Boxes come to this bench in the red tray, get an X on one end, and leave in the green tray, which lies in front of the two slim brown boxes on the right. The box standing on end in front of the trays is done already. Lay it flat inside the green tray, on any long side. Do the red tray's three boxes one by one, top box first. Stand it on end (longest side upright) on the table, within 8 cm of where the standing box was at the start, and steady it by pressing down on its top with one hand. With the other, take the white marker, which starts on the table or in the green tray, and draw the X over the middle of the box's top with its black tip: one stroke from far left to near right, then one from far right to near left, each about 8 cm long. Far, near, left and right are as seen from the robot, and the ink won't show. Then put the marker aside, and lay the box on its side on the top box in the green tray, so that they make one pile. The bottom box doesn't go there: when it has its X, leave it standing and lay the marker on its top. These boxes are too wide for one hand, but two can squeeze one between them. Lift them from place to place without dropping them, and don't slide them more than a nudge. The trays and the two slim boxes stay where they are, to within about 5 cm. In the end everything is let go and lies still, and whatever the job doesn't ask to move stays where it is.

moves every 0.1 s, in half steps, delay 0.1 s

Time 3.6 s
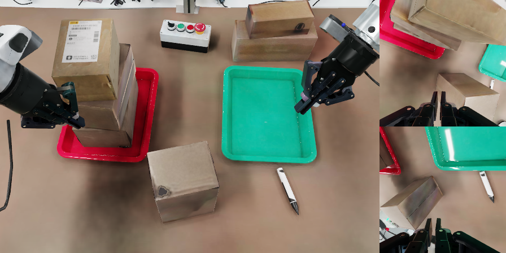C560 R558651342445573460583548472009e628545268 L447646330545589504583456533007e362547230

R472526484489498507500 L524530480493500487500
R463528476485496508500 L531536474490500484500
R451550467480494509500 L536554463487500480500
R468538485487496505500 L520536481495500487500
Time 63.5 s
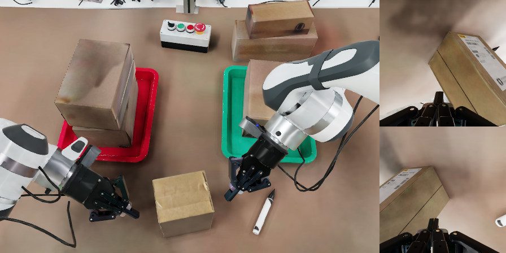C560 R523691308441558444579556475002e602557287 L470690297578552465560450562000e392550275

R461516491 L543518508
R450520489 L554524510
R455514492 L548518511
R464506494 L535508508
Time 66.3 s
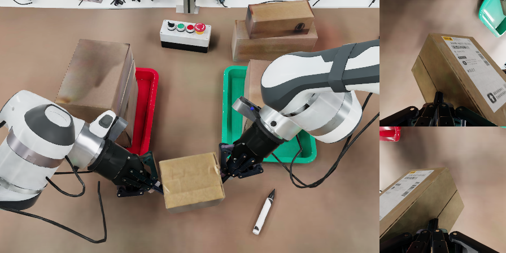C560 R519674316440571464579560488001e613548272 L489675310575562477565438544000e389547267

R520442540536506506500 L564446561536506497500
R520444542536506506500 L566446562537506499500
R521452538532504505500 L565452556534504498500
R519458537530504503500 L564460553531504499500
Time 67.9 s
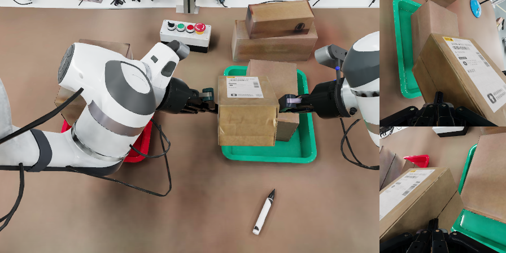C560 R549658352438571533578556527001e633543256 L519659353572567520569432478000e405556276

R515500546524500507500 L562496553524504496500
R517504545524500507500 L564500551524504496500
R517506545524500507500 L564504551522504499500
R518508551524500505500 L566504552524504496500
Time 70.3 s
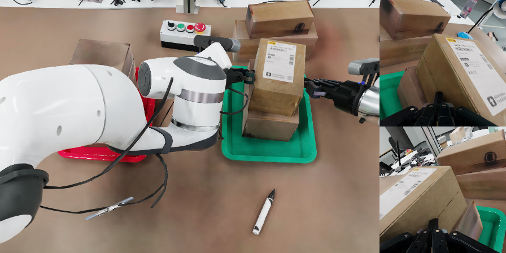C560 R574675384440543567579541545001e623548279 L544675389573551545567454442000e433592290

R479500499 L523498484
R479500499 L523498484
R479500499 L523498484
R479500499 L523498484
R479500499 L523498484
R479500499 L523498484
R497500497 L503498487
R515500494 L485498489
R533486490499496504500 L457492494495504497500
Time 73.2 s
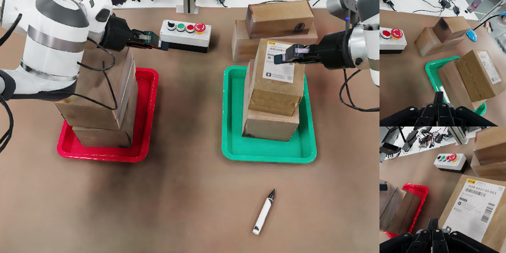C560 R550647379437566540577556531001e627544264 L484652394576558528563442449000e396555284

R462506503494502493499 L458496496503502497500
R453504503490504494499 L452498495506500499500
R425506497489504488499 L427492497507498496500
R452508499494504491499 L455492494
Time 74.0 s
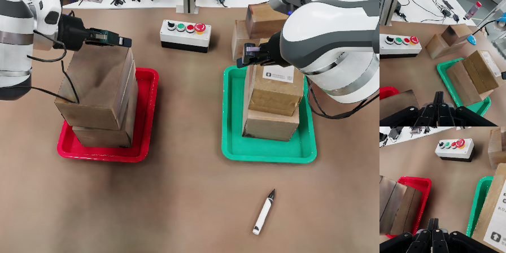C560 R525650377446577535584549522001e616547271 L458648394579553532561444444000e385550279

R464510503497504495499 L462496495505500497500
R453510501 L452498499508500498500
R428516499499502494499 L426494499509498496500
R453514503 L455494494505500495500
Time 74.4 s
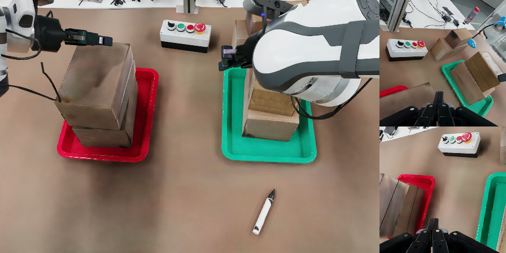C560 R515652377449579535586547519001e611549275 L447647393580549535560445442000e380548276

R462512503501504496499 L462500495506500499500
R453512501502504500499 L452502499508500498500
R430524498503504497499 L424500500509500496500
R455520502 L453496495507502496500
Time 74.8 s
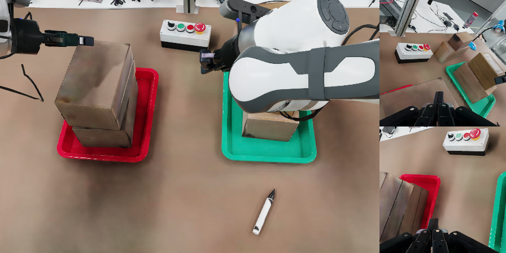C560 R504655376451579537587546518001e604552277 L436647393581545538559446439000e376547274

R462516505504502499499 L461508493506500501500
R456514504507502502499 L455516492508498500500
R432530500511502502499 L428518492510496498500
R455524501508502500499 L455508494507500496500
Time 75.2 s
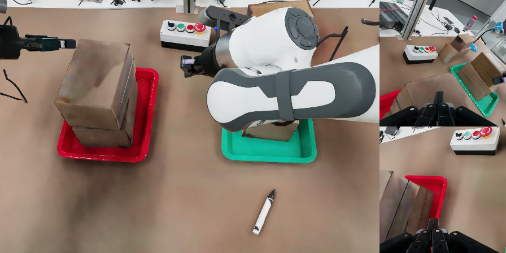C560 R495659376451577541587545519001e596557279 L424649391581543541559449437000e373546273

R462518505506502501499 L471520492506498501500
R456516506509502504499 L466540488507498504500
R434534501514502505499 L445554484509494504500
R457530500511502502499 L467528491506498501500
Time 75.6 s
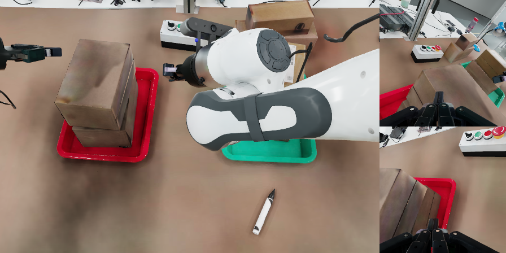C560 R485664376450573547586546521001e588562280 L416656389579542544561453436000e371546274

R470518505509502502499 L488530493507498502500
R470508505507502502499 L496538493505498505500
R461522499509502504499 L489550488505494503500
R467524500509502502499 L492536494505496503500
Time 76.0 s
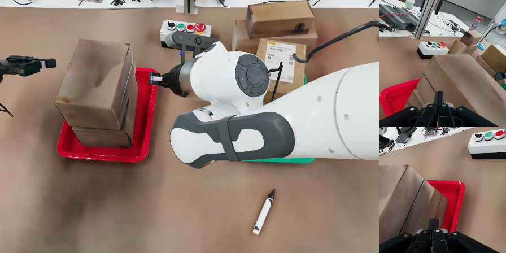C560 R478668376449569552586546523001e580568280 L413663386578542547563456435000e371547276

R479512505507500502499 L493524496
R489504505 L498516499
R488506503502500501499 L498514499
R488510501504500501499 L500516498502498501500
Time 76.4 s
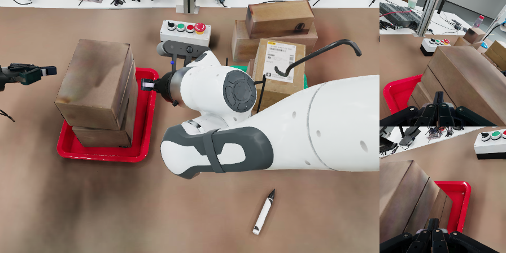C560 R475669377449567554585546525001e576572280 L412666385577542548563458435000e372548278

R484510502 L498520499
R486510501504502501499 L500518498
R488506503 L501516498502498501500
R488508501504502501499 L500516498
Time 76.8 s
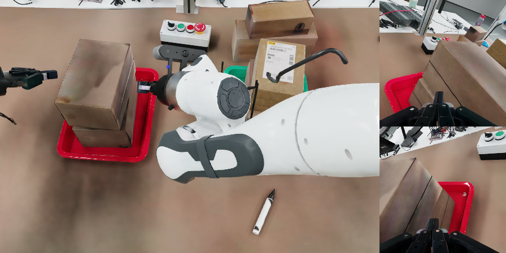C560 R472671376448565556585546526001e573575279 L412669384576542549564459435000e373548279

R492508502 L500512500
R497504505 L500506502
L501502504
hold
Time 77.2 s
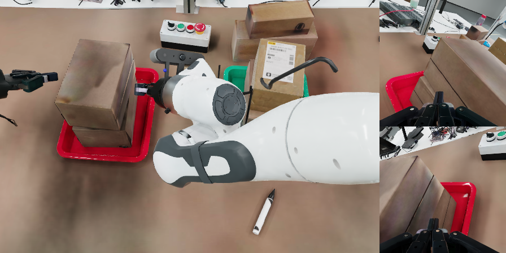C560 R471671377448564557585546526001e572577278 L412670384576542549565459436000e373548280

hold
hold
hold
hold
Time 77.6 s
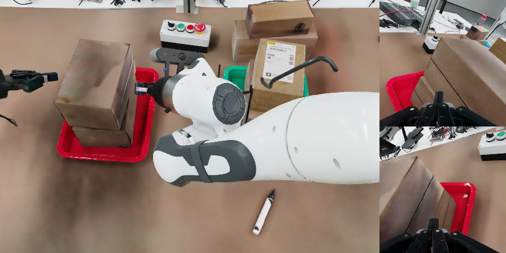C560 R471672377448564557585546526001e571577278 L411670384576542550565459436000e373549280

hold
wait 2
R490504500 L512504499
R478510503 L522510499
R456516506 L538516497
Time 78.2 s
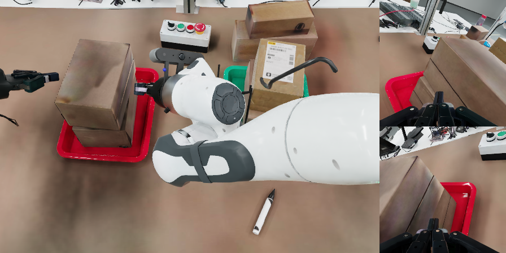C560 R469672377448564557585546526001e570579278 L414671384576542550565459435000e374549281

R447520511 L545518498
R451512510 L541510498
R465504508 L533506498
R477498508 L520500497
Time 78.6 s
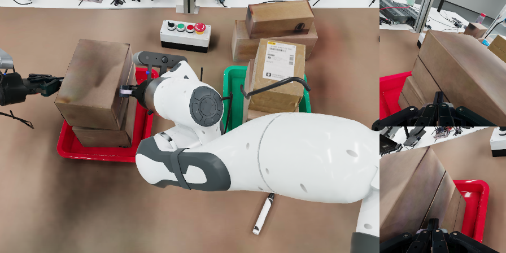C560 R460675378448564557585546526001e564586276 L422674383576542550565459436000e377550282

R481500505 L518500496
R478500503 L523500494
R473500500 L529498493
R475496498 L529494491
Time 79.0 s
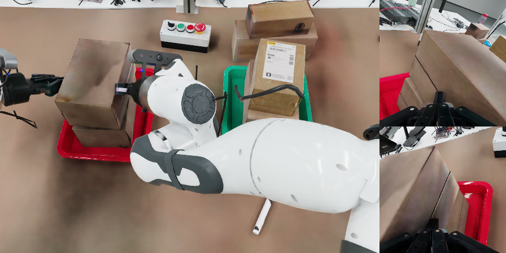C560 R458675379450564558586545525001e563588274 L423674384574543552567460437000e378550282

R476492495 L530490489
R478476495 L532474486500506498500
R480458494 L534456486500506498500
R480446493 L534444486499506496500
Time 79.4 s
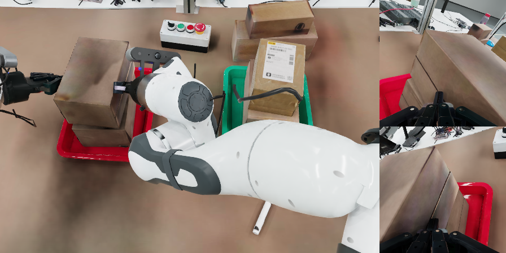C560 R458672380450564558586545525001e563588273 L422671385573544553568462437000e377549280

R481448490 L535446481499508496500
R481470490 L535470483497508497500
R481486490 L535486483497506497500
R482496492 L536496485499506496500
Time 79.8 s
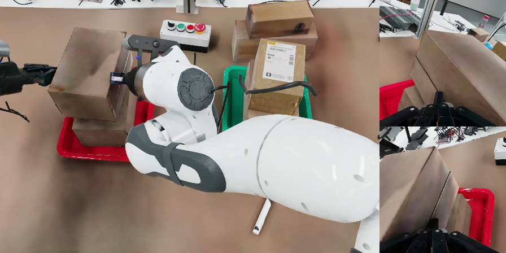C560 R458666380450565557586545525001e564585271 L422665385573544552568461438000e374547275

R480494493 L534494486499506496500
R478492493 L532492488499506496500
R478492493 L532492488499506496500
R478492493e500502508 L534492488499506496500
R480492493 L534492488499506496500
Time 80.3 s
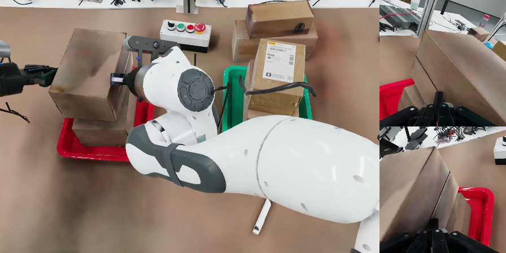C560 R458666380450565557586545524001e564584271 L422665384573544552568462438000e374547275

R480492494 L534490488499508494500
R480490494 L534490488499508494500
R480492493 L534492486499508494500
R480492493 L534492486501506496500
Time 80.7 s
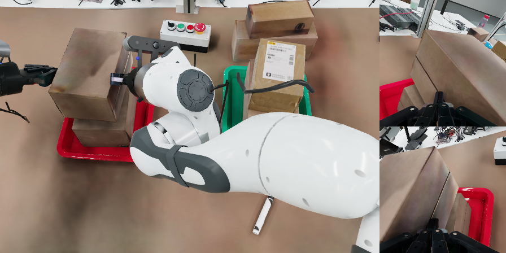C560 R458666380450565558586545525001e564584272 L422665384573544552568461438000e374547275

R480492493 L534492486501506496500
R480492493 L534492488499506496500
R480492493 L534492488499506496500
R480492493 L534492488499506496500
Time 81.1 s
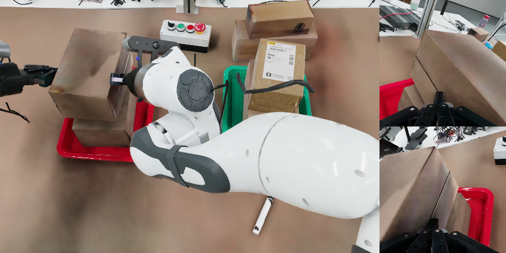C560 R458666380450565558586545525001e566582272 L422665384573544552568461438000e374546273

R489482478491496506500 L543482473491506496500
R500474465483498506500 L552474459483506498500
R512460448475496506500 L564460441475508500500
R514456439473498507500 L566458433469508499500
R508468449479498507500 L560468442475508500500
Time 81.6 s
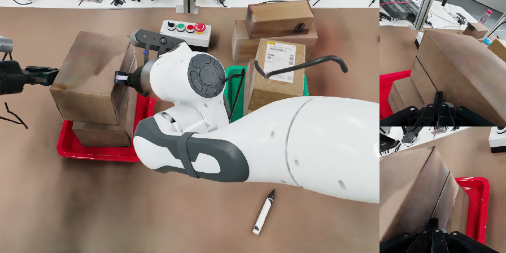C560 R463662372448572546585550516001e572573273 L428660377572553545569453445000e371545267

R509470451479498507500 L560468442475508500500
R512472446473498507500 L563470436471506499500
R509468453477498506500 L558468443475506498500
R509468453477498508500 L560468440475506498500
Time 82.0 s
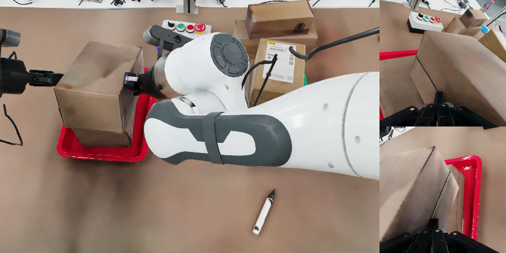C560 R469656363447578533584554507001e582563272 L434655368572561535569445453000e368544259

R511480444473500508500 L560478434467506500500
R509480453479498507500 L556478443473508500500
R510472456479498507500 L558474443475506500500
R512484446473500507500 L558484435469504499500
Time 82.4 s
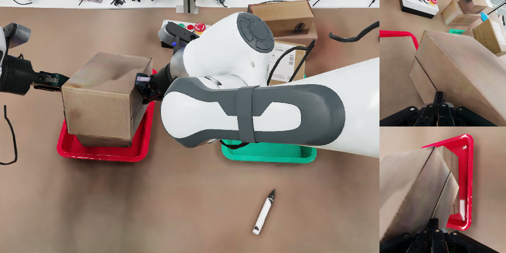C560 R475654354444581519582557497001e591557272 L440653360571567523570439463000e365543253

R507486453479500505500 L554484442475506500500
R508482457479500507500 L556480443475506498500
R510492446473502508500 L556490435467504500500
R510494454477500508500 L554490442473506500500
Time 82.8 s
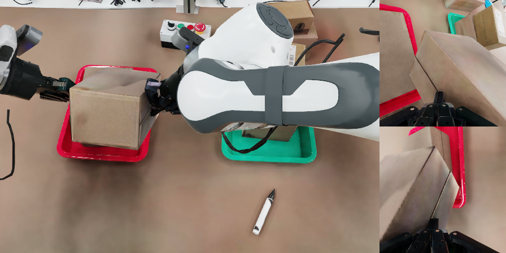C560 R481654343443582503581557485001e598553271 L446654349569572508571434475000e365543251

R510490463479500507500 L555488448475504500500
R511500452473502507500 L555498437469502501500
R508502457479500507500 L552498444474504502500
R510502463481502507500 L554500452475504500500
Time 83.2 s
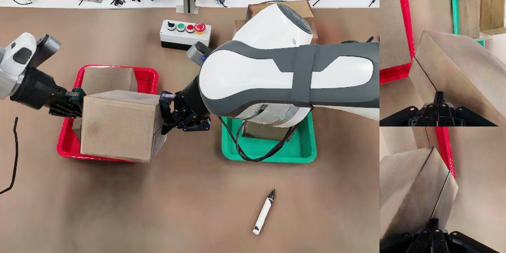C560 R488655334440580489579556475001e603550270 L453655340567574495573433486000e367543252

R510510454475502506500 L554508442469502499500
R509508459479502505500 L551508447475504500500
R511508467481502507500 L553506454478502501500
R508516457475502508500 L553514446471500501500
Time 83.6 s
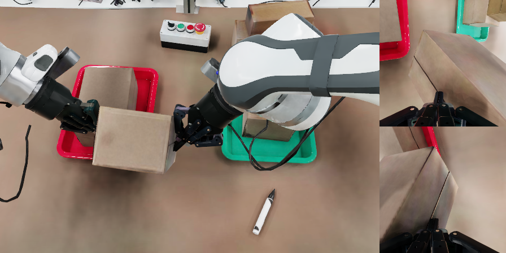C560 R493659325439576477578553466001e606549270 L458658332566573483574433498000e370543256

R509518461477502508500 L551516449475502500500
R509520469479502507500 L551516457477502499500
R507522461477502506500 L550520449473500500500
R510528463479502505500 L552524451475502500500
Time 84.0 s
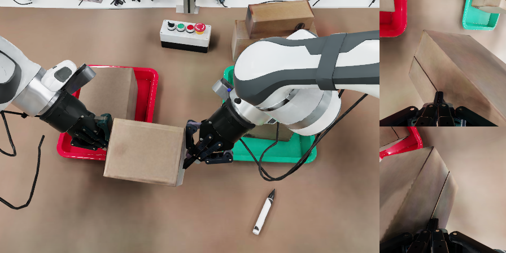C560 R499665315437568463576547456001e607549271 L464665322564570468576436510000e375544261

R511532469481504505500 L553528456477500499500
R508530463477504506500 L550526453473500498500
R510534463475502508500 L552528451473500500500
R511540469479502505500 L552534459475500500500
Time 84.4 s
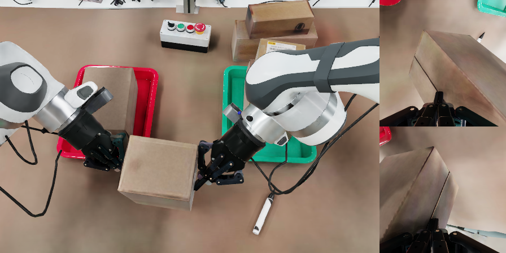C560 R505673307435559452575541448001e605551274 L470674313562565457577440520000e383547269

R506538474481504505500 L546532462479500499500
R501534477484504504500 L541528465481500498500
R497524486489502505500 L535516475487500499500
R491518496495502503500 L529510485493500498500
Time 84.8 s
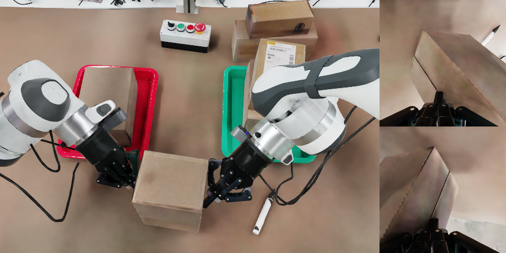C560 R509681300434552446574536443001e601554278 L474682307561561449579444527000e390550276

R484518504e489512521 L525512492
R482520504499504502500e489514521 L523514492497500497500
R485516506 L523510494
R483510506 L521502495
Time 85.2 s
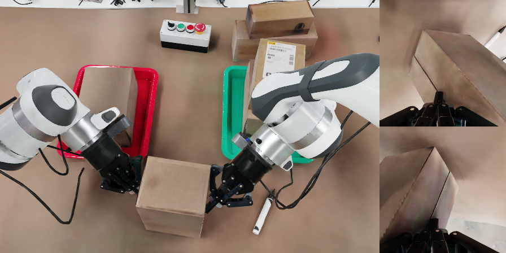C560 R510685300433551445574535443001e599555280 L475686306561560448579445528000e393552279

R483508506 L519500495
R481510507 L519502495
R483512506 L519506495
R483510506 L520504497
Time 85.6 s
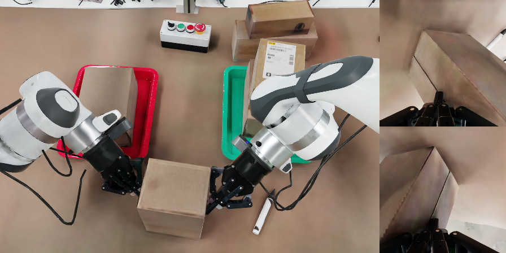C560 R510688300433550445574536442001e597557282 L475689306561560448579445528000e395553281

R483502508 L520496497
R483500508 L520490497
R483498508 L522488497
R483498508 L522488497
R483498508 L520488497
R483498508 L520488497
R483498508 L520488497
R483498508 L520488497
R501498506 L502488500
R521498503 L482488502
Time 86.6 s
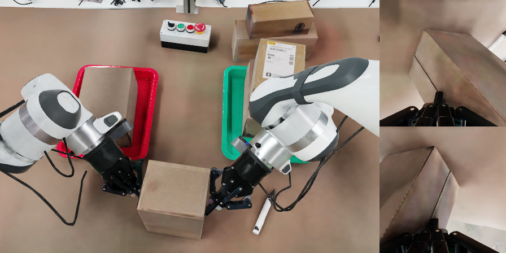C560 R510689300433550445574536442001e598557282 L475690306561560448578445528000e394553281

R545498499501502496514 L464466503503496495500
R566500490502500491500 L447450502507492496500
R552498492502498491500 L456454498508494498500
R528500495507500488494 L482452492510494500500
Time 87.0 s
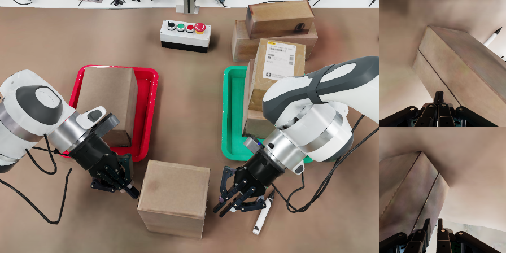C560 R519688299434553447574534442015e601554280 L467682307565559453575441529000e387549274

R513504501512500483492 L502446493514492499500
R514502497515500478495 L508426490518488496500
R511498493509500486500 L499450488510490498500
R514502499509500486506 L500456490510490498500
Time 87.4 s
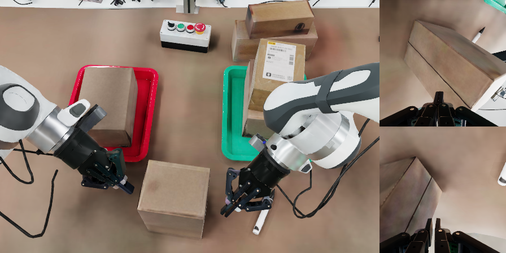C560 R521688299440564452577531445008e605551275 L468670305569562462572436528000e376544260

R517506502510500483505 L505448495512490499500
R516502500515500478500 L506424490518488496500
R509496496509500486500 L499450488510492498500
R515502501510502483505 L519468495508494498500
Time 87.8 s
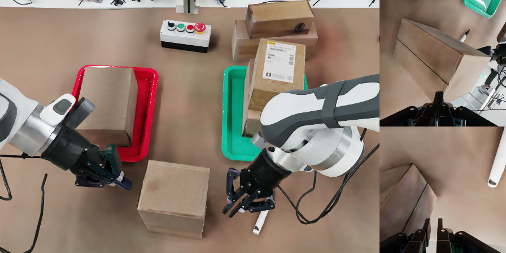C560 R523689299448574457580526446013e608549271 L469658304573563473568432527000e367543249

R518504506512502481505 L545468498508494500500
R517500502515500478500 L559456496510492500500
R518496498516500473506 L542496496504494499500
R524500507521502468506 L532536503
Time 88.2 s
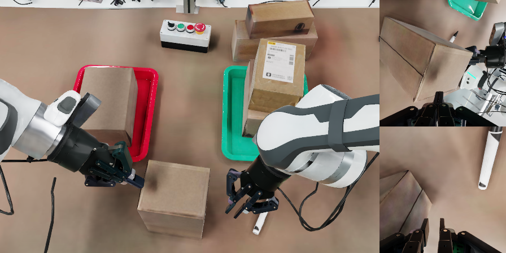C560 R526689300457583464583520448019e611547268 L478653303574563478567431526000e365544246

R522496507525502467512 L518544506
R520494506524502470507 L512522505
R525500508524502470511 L498504500
R525500510526502469506 L494510499
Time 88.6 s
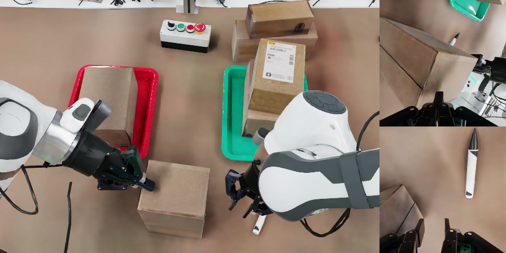C560 R529689301476595478585510449032e614546264 L481659304575563478567430527000e371543251

R529506508528500471509 L496514501
R532510505528500473500 L499514502
R536520506531500474505 L500512502
R538522503533498476500 L499514502
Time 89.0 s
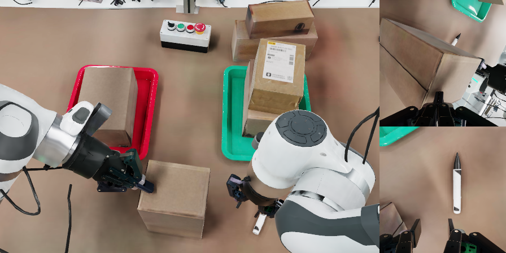C560 R536691302498600499587501450042e615546262 L481661304575563478566430527000e372543252

R535526500528498481500 L498514500
R529522501523500486500 L498512500
R521518503518500490500 L496512499
R516514500515500492500 L496512499
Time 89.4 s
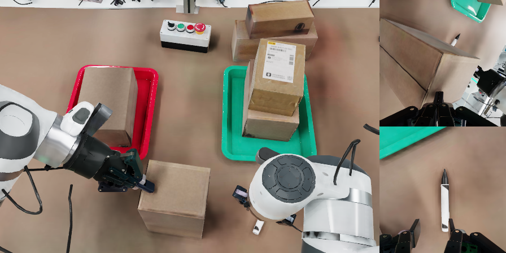C560 R543696302510598516587499451044e613546262 L481661304575562478566430527000e372543252

R512512499511500495500 L496510499
R510510500509498496500 L496510499
R510508500509498496500 L496510499
R510508500509500496500 L496510499
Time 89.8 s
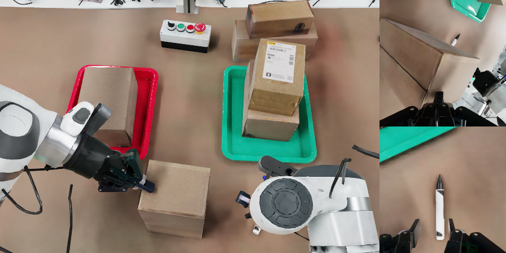C560 R545698301513597523587499451044e612546262 L481661304575562478566430527000e372543252

R510510500509500496500 L496510499
R508508498507500496500 L496510499
R502504500 L496510499
L496510499
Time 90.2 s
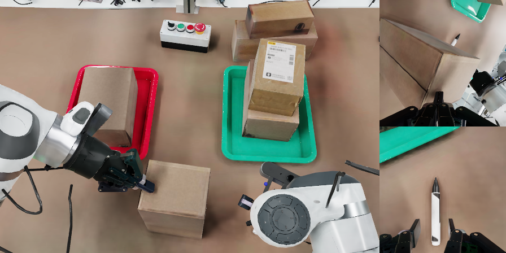C560 R547699301516595527587499451044e611547262 L481661304575562478566430527000e372543252

L496510499
L496510499
L496510499
L496512499
L496512499
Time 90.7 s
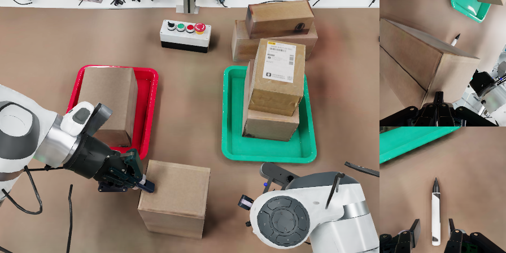C560 R547699301516595527587500451044e610547263 L481661304575562478566430527000e372543252

L496510499
R501514504 L496510499
R504530507 L496510499
R504540509 L496510499
R504536509 L496510499
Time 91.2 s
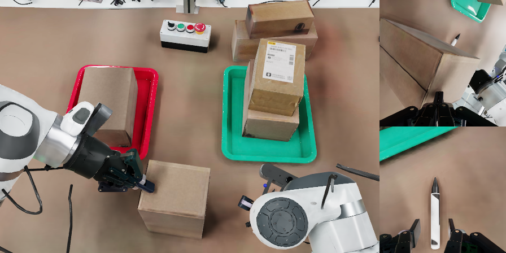C560 R548704302516595527587499451044e607548264 L481661304575562478566430527000e372543252

R502526510 L496512499
R501518506 L496512499
R501516506 L496510499
R501514504 L496510499
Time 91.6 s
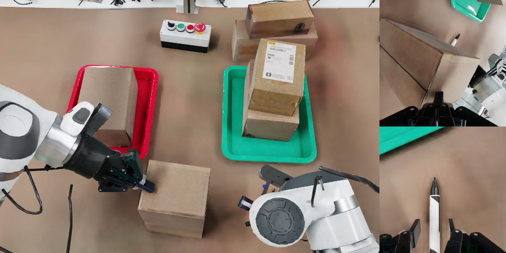C560 R548708303516595527587499451044e602550267 L481661304575562478566430527000e372543252

R501514504 L496512499
R501514504 L496512499
R501512506 L496510501
R501512506 L496510501
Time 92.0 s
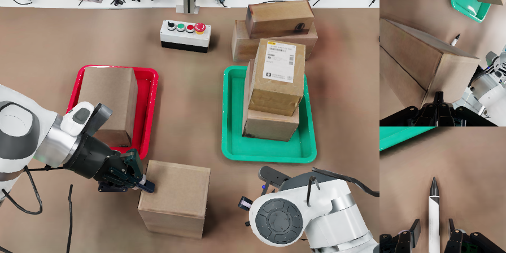C560 R549711304516595527587499451044e600551268 L481661304575562478566430527000e372543252

R499506504500500500460 L496512499
R500502500500500500460 L496512499
R500498500500500500460 L496512499
R500500498500500500470 L496512499
